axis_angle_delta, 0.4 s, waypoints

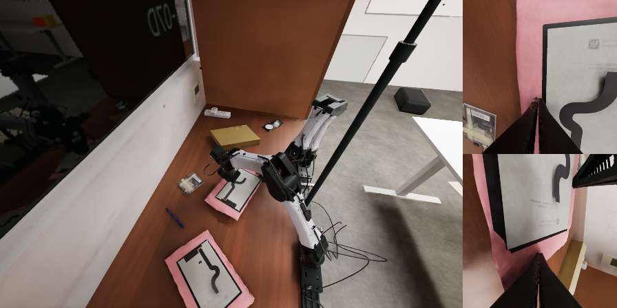R 246 -131 51, 76 -7 -65, 62 -23 75, 0. L 392 -57 54, 8 -31 -95, -91 37 -19, 0. Camera 257 492 835, 15 -67 -73, -98 -21 0

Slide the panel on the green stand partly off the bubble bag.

right position: -0.2 0.0 -0.5; rotation: 0.03 0.89 0.45 1.0
left position: -2.1 1.0 -0.4; rotation: 0.66 0.53 0.53 2.5
